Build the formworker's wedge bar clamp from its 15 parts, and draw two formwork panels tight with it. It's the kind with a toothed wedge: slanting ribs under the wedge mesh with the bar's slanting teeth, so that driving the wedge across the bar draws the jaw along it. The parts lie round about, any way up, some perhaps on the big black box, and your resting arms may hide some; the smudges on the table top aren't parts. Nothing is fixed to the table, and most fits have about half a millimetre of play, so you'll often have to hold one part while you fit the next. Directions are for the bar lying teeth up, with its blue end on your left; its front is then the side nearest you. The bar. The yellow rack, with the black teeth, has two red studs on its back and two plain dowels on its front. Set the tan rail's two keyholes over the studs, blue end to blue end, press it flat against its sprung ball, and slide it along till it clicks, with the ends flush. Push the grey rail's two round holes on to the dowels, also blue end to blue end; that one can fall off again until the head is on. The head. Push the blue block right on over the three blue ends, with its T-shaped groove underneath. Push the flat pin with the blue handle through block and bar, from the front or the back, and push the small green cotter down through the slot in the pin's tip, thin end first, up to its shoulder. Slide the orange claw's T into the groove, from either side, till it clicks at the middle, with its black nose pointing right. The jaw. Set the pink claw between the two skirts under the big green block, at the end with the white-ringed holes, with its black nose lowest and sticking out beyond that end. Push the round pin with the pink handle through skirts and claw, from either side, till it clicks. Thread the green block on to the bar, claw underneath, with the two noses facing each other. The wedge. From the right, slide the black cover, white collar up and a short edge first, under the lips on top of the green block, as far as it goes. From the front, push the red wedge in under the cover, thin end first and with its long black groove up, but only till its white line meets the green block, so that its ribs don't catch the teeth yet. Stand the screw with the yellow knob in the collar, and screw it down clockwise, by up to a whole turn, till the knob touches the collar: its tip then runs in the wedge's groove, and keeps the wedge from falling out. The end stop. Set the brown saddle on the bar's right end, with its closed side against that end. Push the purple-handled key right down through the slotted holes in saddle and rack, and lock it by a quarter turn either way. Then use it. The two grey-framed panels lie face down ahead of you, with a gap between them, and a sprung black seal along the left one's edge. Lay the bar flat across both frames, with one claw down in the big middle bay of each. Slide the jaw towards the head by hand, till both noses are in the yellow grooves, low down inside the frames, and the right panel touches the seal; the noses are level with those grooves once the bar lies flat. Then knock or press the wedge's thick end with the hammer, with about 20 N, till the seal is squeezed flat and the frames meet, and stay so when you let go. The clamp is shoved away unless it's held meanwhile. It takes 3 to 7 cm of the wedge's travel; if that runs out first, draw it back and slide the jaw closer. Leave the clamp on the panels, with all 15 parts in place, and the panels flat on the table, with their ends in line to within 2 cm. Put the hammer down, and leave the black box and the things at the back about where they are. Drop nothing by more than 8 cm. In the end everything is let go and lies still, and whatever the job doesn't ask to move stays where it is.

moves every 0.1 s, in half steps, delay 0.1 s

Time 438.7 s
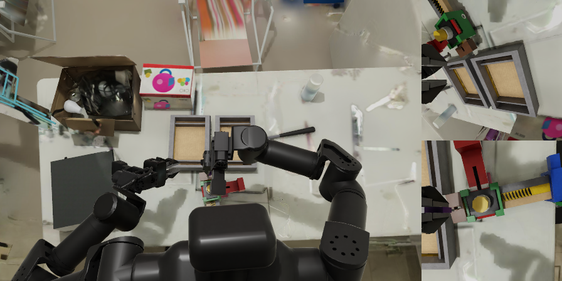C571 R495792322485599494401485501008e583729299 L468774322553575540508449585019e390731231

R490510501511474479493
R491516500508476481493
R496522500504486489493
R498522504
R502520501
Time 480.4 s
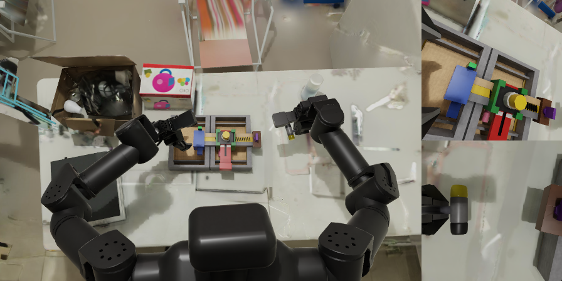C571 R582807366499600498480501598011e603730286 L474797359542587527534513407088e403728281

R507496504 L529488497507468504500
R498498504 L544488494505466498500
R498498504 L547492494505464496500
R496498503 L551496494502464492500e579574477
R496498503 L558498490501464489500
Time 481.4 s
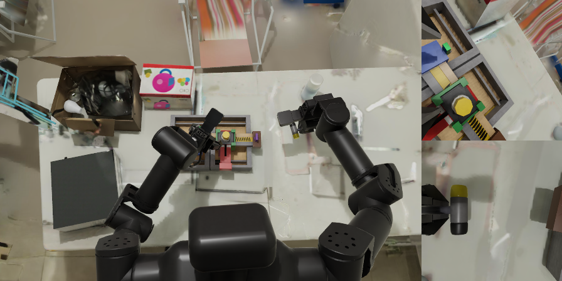C571 R585807366499600499481501598011e605729286 L494794358521585549581513443088e439753273

L542502498481466489500
L527500501488480493500
L524500497487480495500
L523502499485474499500
L520502502489480499500
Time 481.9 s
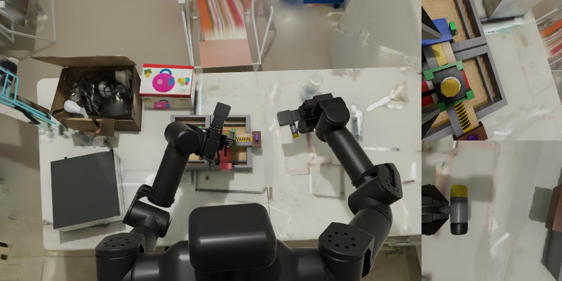C571 R585806367499600499481501598011e605729286 L504794356514590541594501467088e453752276

L517502498488482500500
L518500496487478502500
L517502498487480502500
L512500500493490501500
L511500501495490502500
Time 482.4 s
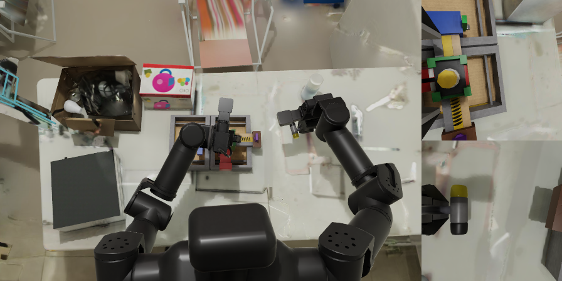C571 R584806367499600499481501598011e605729286 L507795355506594533599499485088e454748281

L514500499490484501500e497484521
L515500497489484503500e498482524
L508500502492486502500
L506500501496494500500
L504498500
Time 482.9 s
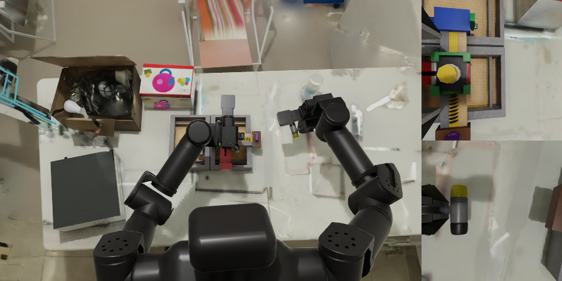C571 R584806367499600499481501598011e605729286 L510795355501596527600500496088e454746285

hold
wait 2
L502522508
L501542514
L497546510
L498532508e482486520
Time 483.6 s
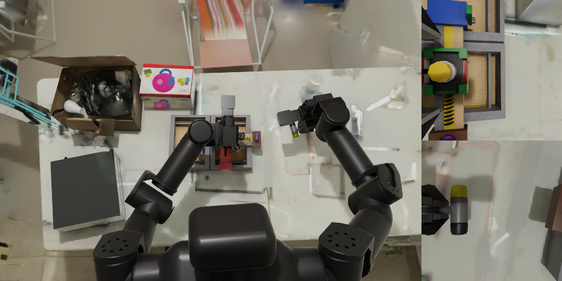C571 R584806367499600499481501598011e605729286 L511799357502596527600499497088e455745286

L498526508e479482523
L493522510
L497520505
L498516504
L500512504e489486517
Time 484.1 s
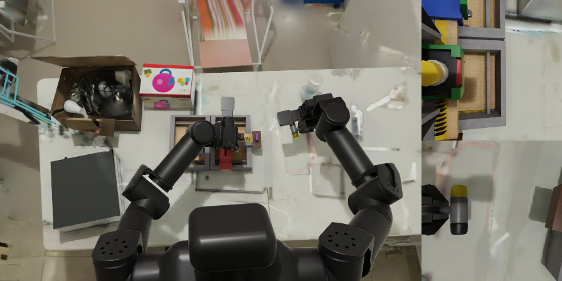C571 R584806367499600499481501598011e605729286 L510806358501596526600499497088e452742289

L503512504e485482519
L492512507
L495514504
L498512504
L499506502499498502460
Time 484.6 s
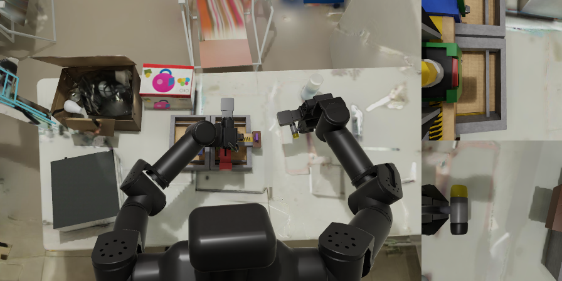C571 R584806367499600499481501598011e605729286 L510809359501596526600499497088e451740291

L502502501500500500460e495492509
L502500501500500500460e493492508
L499500502502500501460
L499500502500500500460
L499500502500500500460
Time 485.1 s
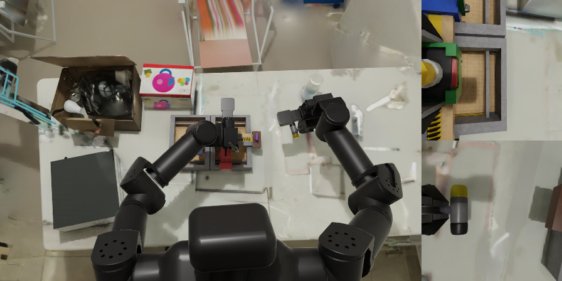C571 R584806367499600499481501598011e605729285 L510810359501597526600500497076e450739292

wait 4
R497478485512494491490
R494456469524488481490
R493452458526486478490
R491456454524486477490
R491458454524484477490
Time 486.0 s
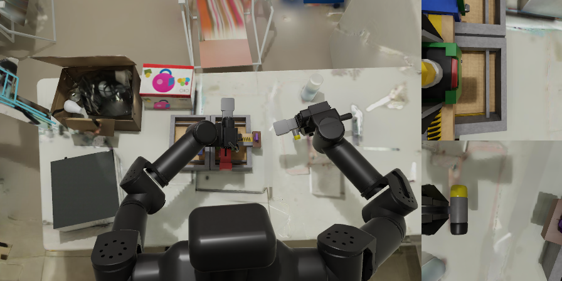C571 R583797362511598516473487595011e613728277 L510810359501597526600500497076e450739292

R491460454524484477490
R490464456525484479490
R487470457524482481490
R487478457522480480490
R487484457522480480490
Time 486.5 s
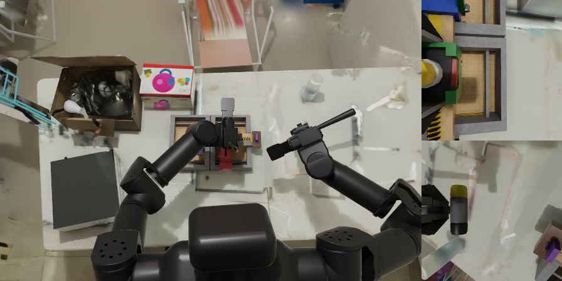C571 R581786354525588540457473586011e621724268 L510810359501597526600500497076e450739292

R486492458523480483490
R484498459523478483490
R484504459520476484490
R484508459520476484490
R484508462520476484490
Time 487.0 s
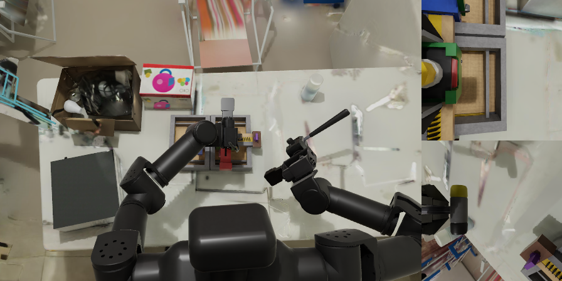C571 R576782346527571565436463567011e625723260 L510810359501597526600500497076e450739292

R480510462518476484490
R481508464518474484490
R480508466518472487490
R481508467518472487490
R480510466517472486490
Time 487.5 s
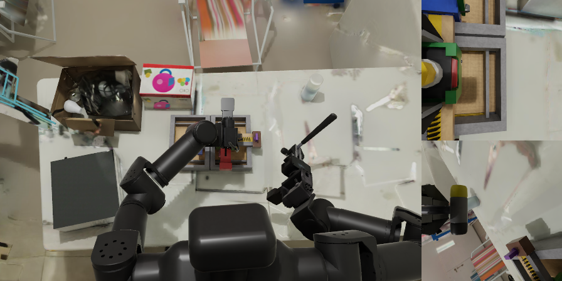C571 R570781338515550585416461538011e627722253 L510810359501597526600500497076e450739292

R476508469516472488490
R475508471516472488490
R474506472516470488490
R472508471514468487490
R471506473513468489490
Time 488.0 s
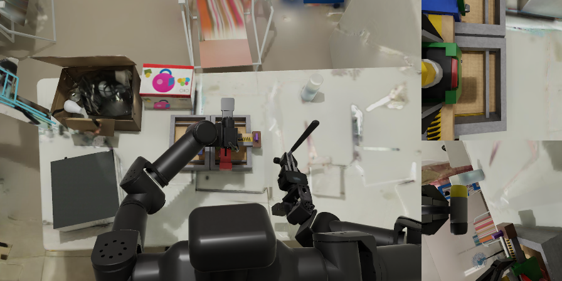C571 R561781332495535594406467507011e628721250 L510810359501597526600500497076e450739292

R469506474513468489490
R468506476513468489490
R468506476512468491490
R467504477510466490490
R465502481510466490490
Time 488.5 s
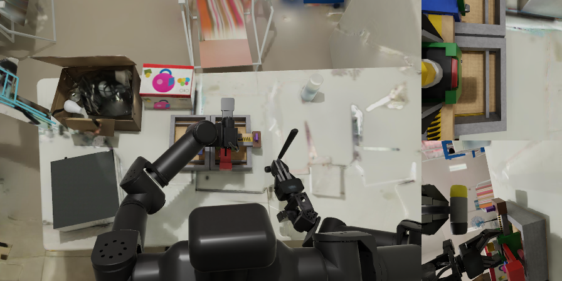C571 R551782326468524591406477473011e629719249 L510810359501597526600500497076e450739292

R463500484511466492490
R461502483511466492490
R461504483509466491490
R460506485507464490490
R459506487509464491490
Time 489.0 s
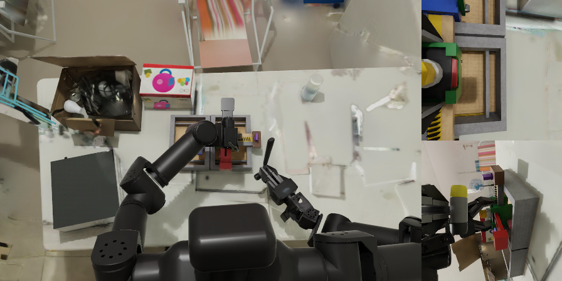C571 R540782321441520578419487442011e629718251 L510810359501597526600500497076e450739292

R459508487508466493490e496508503
R456514485506466494490e491514504
R457516488506466494490
R457520488506464494490
R455518491506464494490
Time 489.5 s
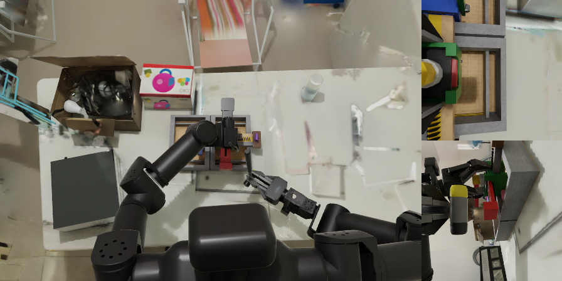C571 R529786317421521558440495420011e628720253 L510810359501597526600500497076e450739292

R453524490503464495490
R451526489503464495490
R451528489503464495490
R453526490503466495490
R471516498502480496490
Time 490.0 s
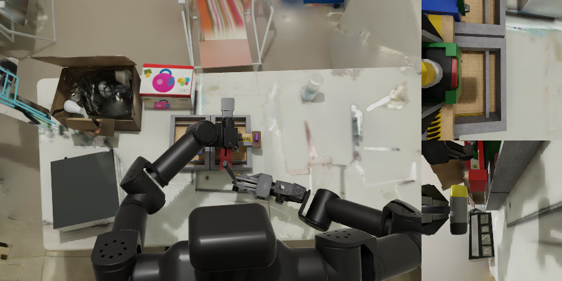C571 R515793313406525525474499403011e622727260 L510810359501597526600500497076e450739292

R476514498501482498490
R474518493502480496490
R472516494502482496490
R481512497501486498490
R489510503500492500490
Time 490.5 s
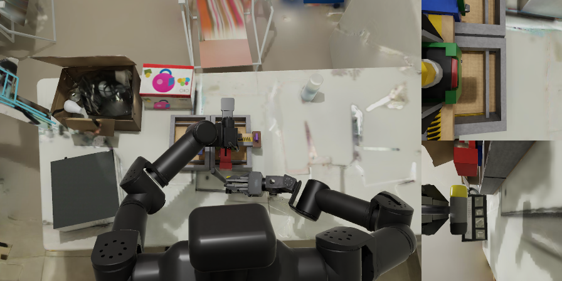C571 R509797311404527509491501400011e616732266 L510810359501597526600500497076e450739292

R495510509500496500490
R495508509
R495508509502496501490
R496508507
R497508510
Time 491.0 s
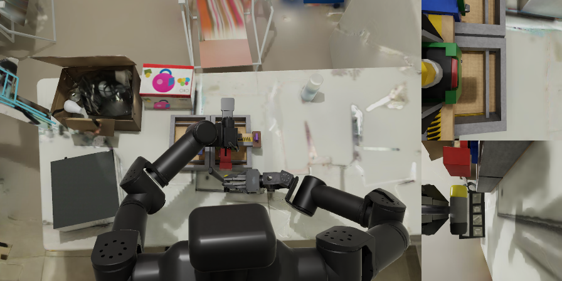C571 R507799313404527505496502400011e613734268 L510810359501597526600500497076e450739292

R496506507500498500490
R498500504
hold
hold
hold
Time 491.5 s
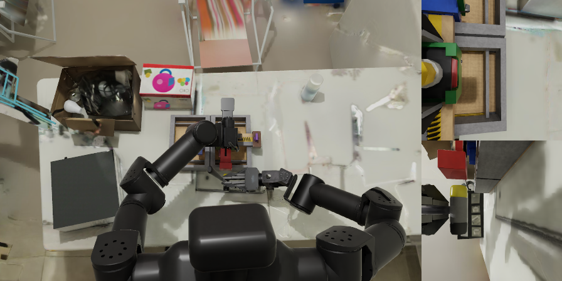C571 R507801315404528504497502400011e612735269 L510810359501597526600500497076e450739292

R500498509
R499498518
R498498524
R498498524
R499498522
R499498522
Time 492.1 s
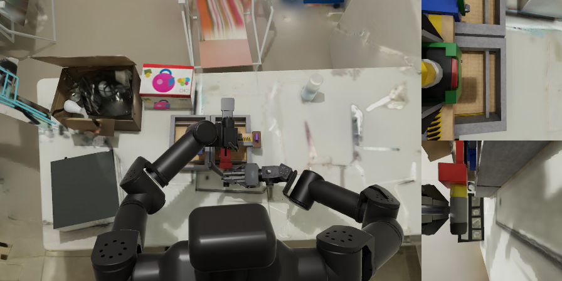C571 R507800318404528503497501400011e610735271 L510810359501597526600500497076e450739292

R498498524
R497498526
R499498527
R499498527
R499500522
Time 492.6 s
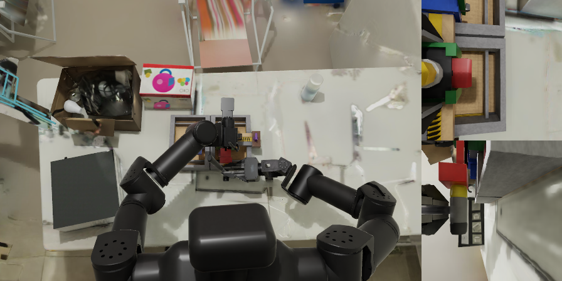C571 R507800324404527503497502400011e608736273 L510810360501596526600500497076e450739293

R500498521499500502490
R500498521
R501498519
R499498518
R500496521
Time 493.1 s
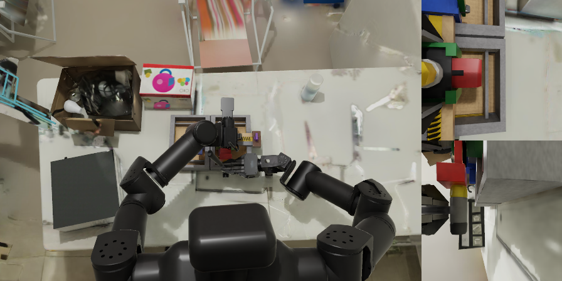C571 R507800327404527502498500400011e606737275 L510810360501596526600500497076e450739293

R501494519
R501496514
R501496510
R501496510
R501496510
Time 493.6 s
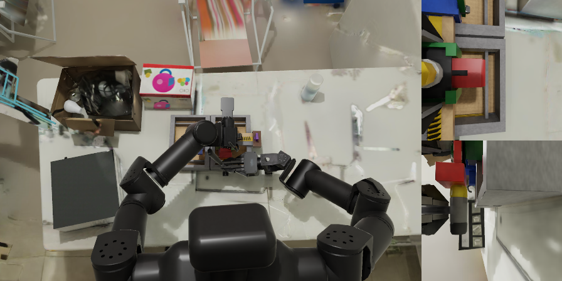C571 R506800329404527502498500400011e605737276 L510810360501596526600500497076e450739293

R501496510
R501496510
R501496510
R501496510
R501496507
R501498507
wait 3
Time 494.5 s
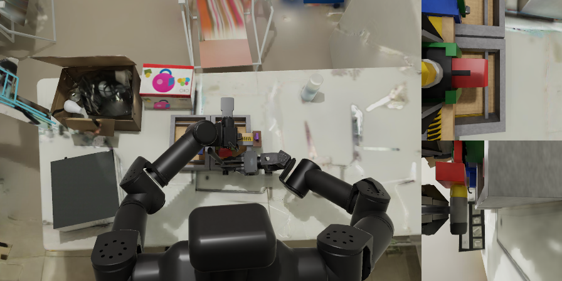C571 R506800330404527503497501400011e605737276 L510810360501596526600500497076e450739293

hold
R501498507
R500498516
R502498522
R500498521
R500500512
R500500512
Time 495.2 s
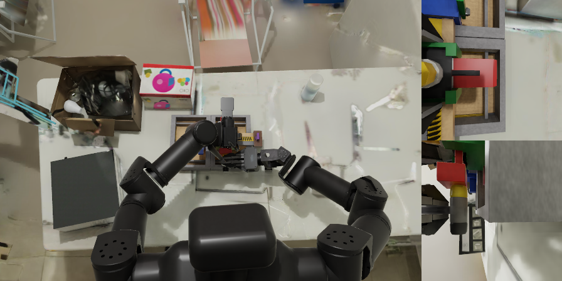C571 R507800333404527503497501400011e603737277 L510810360501596526600500497076e450739293

R499500511
R500498513
R500498516
R502498522
R503496524
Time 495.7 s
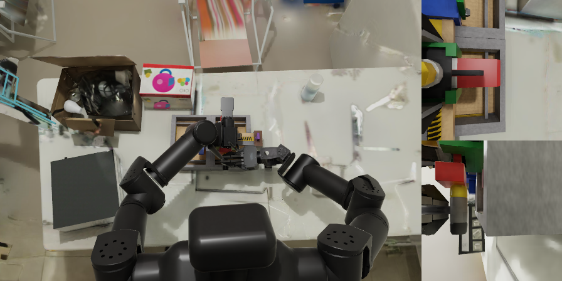C571 R506800334404527501499501400011e602738278 L510810360501596526600500497076e450739293

R504496523
R505494521
R505494521500506500490
R505494521500506500490
R505494521
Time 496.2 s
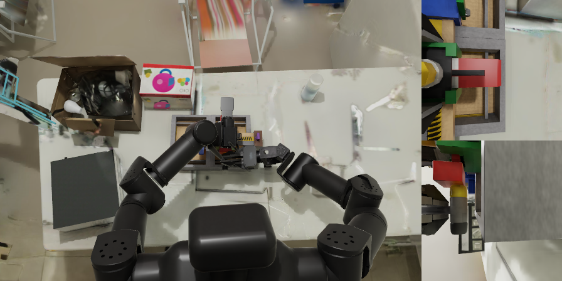C571 R506801334404527500500500400011e601738279 L510810360501596526600500497076e450739293

R505494521
R505494521
R505494521
R505494521
R506494519
R506494519
R505494521
R505494521
R504494509
R504494500
R504494500
R503496495
R502498488
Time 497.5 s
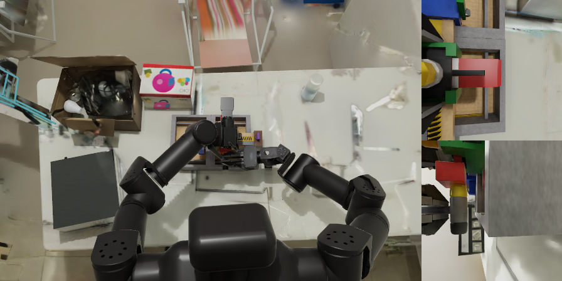C571 R506800334404527502498501400011e602737278 L510810360501596526600500497076e450739293

R500500484
R499502486
R499504481
R499504477
R498506474
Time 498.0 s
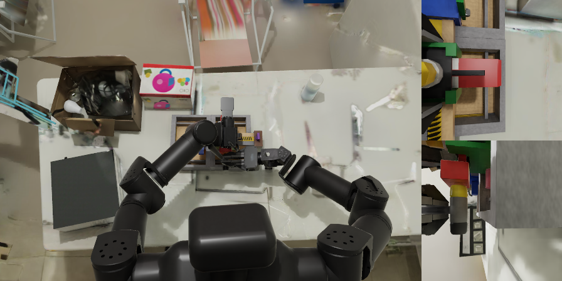C571 R507799334404527505496502400011e604737277 L510810360501596526600500497076e450739293

R499510472
R500512475
R500510479
R499510481
R498510483
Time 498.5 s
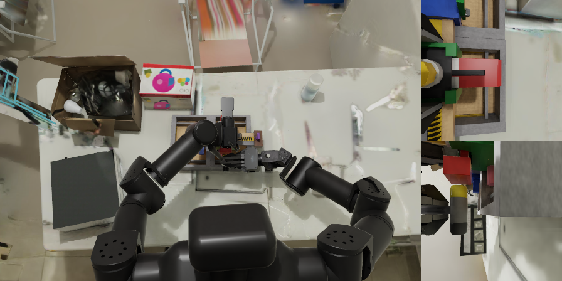C571 R507798332404526505495502400011e605736276 L510810360501596526600500497076e450739293

R498510483
R499510481
R499510481
R499512481
R498512483
R498512483
R498512483
R499510481
R497510480
R496510482
R498510483
R499510481
R496506457 L500500500500500500515
R496502432 L500500500500500500515
R497504421496496498490 L500500500500500500513
R497504430496496498490 L495494509503498499505
R498504442 L495494509e486486513
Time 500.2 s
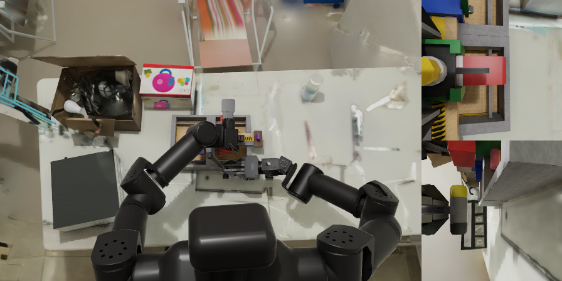C571 R506797324404527505495502400011e610735273 L511810358501597526600500496090e450739292

R498508458 L496496507e487484516
R499508463 L493498510
R498506462 L496496507
R499508461 L496496507
R499508463 L494498506
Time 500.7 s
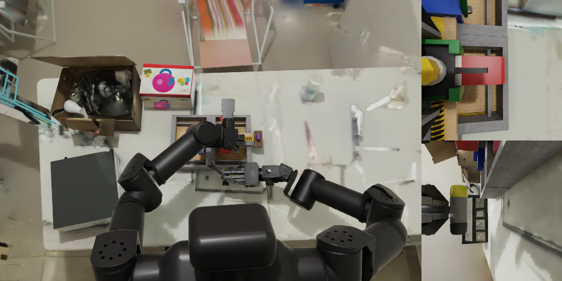C571 R506796318404527505495502400011e612733270 L511810359501597526600499496090e449737294

R500508466 L497498505
R499508468 L495498504e491486513
R498508467 L495498504e490484515
R499508468 L493496510
R499508472 L496496507
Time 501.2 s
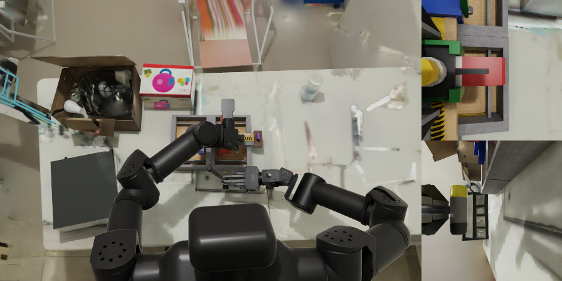C571 R506796315404527505495502400011e614733269 L511810359501597526600500497090e447736295

R498508478 L496496507
R499508481 L497496505
R499508481 L497498505
R499508481 L497498505
R499508481 L497498505
R501510482 L497498505
R501510482 L496498507
R500506487 L497498505
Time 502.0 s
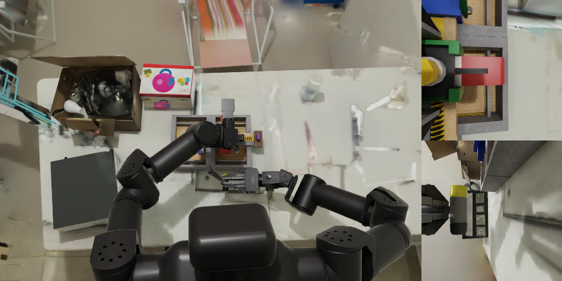C571 R506796313404527505496502400011e614733268 L511810359501596526600499497090e447736296

R500506488 L498498504
R500506488
R500506488
R498504487
R498504487
R499504490
R500504491
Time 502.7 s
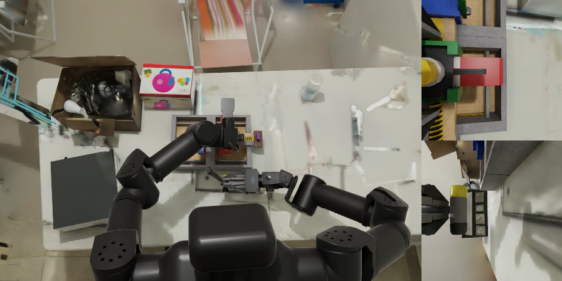C571 R506796313404527504496501400011e614733268 L511810359501596526600500497090e447735296

R500504491
R499504493
R499502493
R499502493
R499502493
R499504493
R499504493
R501502494
R500502496
R498502495
R498502495
R498502495
R498500495
R498500495
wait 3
R499508493496504491490 L499472493
R500512488493508483490 L500442484
R499506486494508481490 L504428480
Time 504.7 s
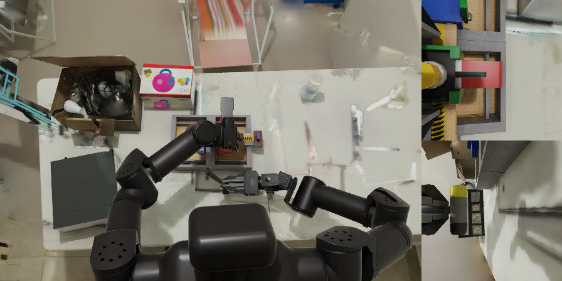C571 R506798311405532505494499400011e615732268 L510806359500596527600501498090e446735296

R498500492497504489490 L506454485
R496500491495504488490 L505454491e482482513
R499508490493508483490 L501440489e476472519
R496504486493508483490 L500426496
R498502492495504488490 L503454495
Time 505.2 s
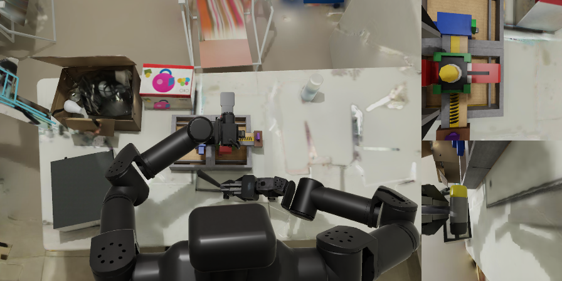C571 R506801308411545509488495401011e618729268 L510793356501597526600500498090e440733297

R497504489495506484490 L505482498
R499514486492512473490 Le489472517
R495510477488512471490 Le486466522
R489508478490512472490 L495500502
R488508480490512472490
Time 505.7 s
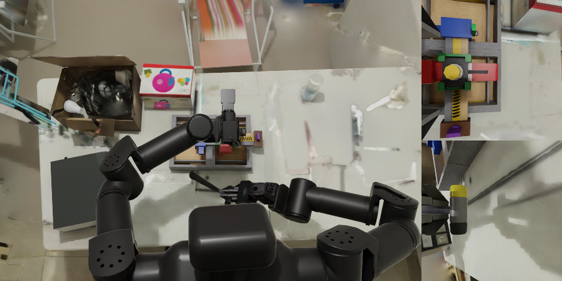C571 R507805303426566512475490404011e617728270 L510787356501596527600500498090e437727301

R488508480490512472490 L502502496
R489508483490512472490 L504500497e494474515
R489508483490512472490 L504500497e492468519
R490510485490512472490
R491512484490512472490
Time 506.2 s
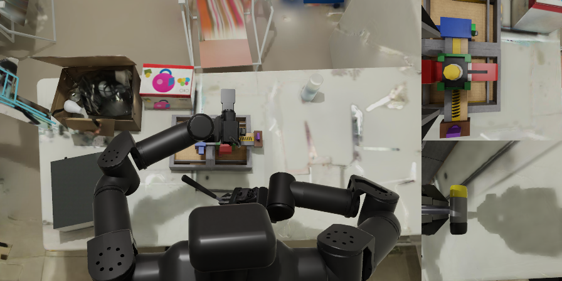C571 R506809297450586512460490409011e607735276 L510787356501596527600500498090e436723303

R492514482488512471490 L501502494
R491516479488512471490 L502502496e496476511
R490516481488514471490 L501502498e495472513
R492518477487514470490 L496498503
R494518478488514471490
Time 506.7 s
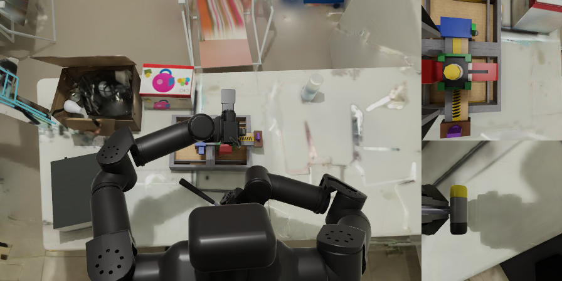C571 R505813291477597507447494415011e590745279 L510787356501596527600500497090e435720305

R494520478488514471490
R495526479488510475490e452502522 Le498480508
R496528486493506483490e465496522 Le499476511
R502526496497504485490
R500516496496504491490
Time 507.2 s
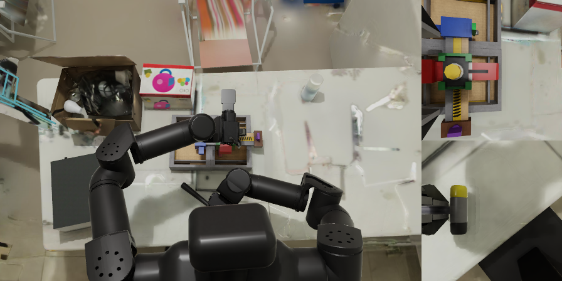C571 R505819287498600500439499421011e577747281 L510787355501596526600499497090e435717306

R497512501
R499512502
R497514501 Le500480509
R498514499 Le500476509
R499512497 L496498503
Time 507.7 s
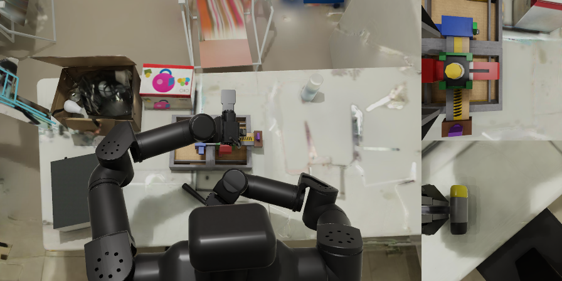C571 R505822286502600499437500422011e575748282 L511787355502597526600499497090e435715306

R499512497
R497508496500498500515
R497502496500498500515
R499500497500498500512
hold
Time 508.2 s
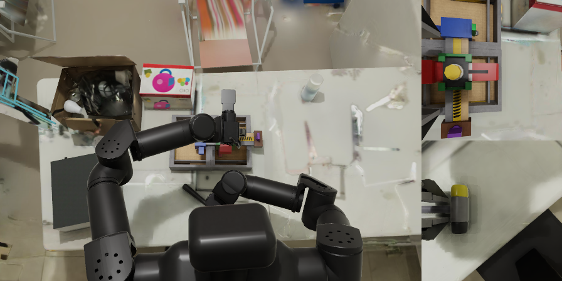C571 R505825286502600499437500422023e574748281 L510787355501596527600500497090e435714307

hold
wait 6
R498472499
R498444499
R499424506
R500416509
